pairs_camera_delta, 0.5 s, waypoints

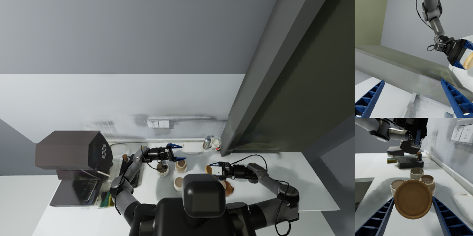R 242 382 1013, -97 5 25, 13 -76 64, 69. L 34 234 936, 95 -10 -31, 25 83 50, 100. Camera 1200, 1 -67 -74

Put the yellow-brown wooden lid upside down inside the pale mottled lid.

R: position x=+120 y=+89 z=+49 rotation rx=-2.3 ry=+20.6 rz=-26.9 grip=-13 | L: position x=+0 y=+0 z=+0 grip=+1
